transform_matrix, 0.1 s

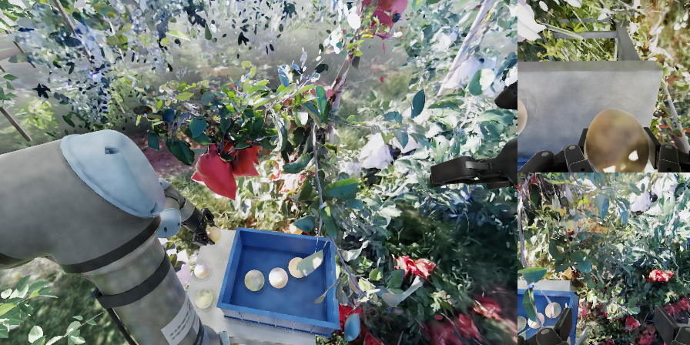R 369 -312 1438, 49 1 -87, 1 -100 0, 88. L 474 258 953, 0 -41 -91, 100 0 0, 61. Camera 83 -10 1748, 68 12 -73, 11 -99 -6
right matrix: 0.872 0.008 0.489 0.369 0.004 -1.000 0.008 -0.312 0.489 -0.005 -0.872 1.438; gripper: 0.088
left matrix: 0.000 1.000 -0.004 0.474 0.912 -0.001 -0.410 0.258 -0.410 -0.004 -0.912 0.953; gripper: 0.061

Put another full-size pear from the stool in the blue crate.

left matrix: -0.001 1.000 -0.003 0.474 0.913 -0.001 -0.409 0.259 -0.409 -0.003 -0.913 0.976
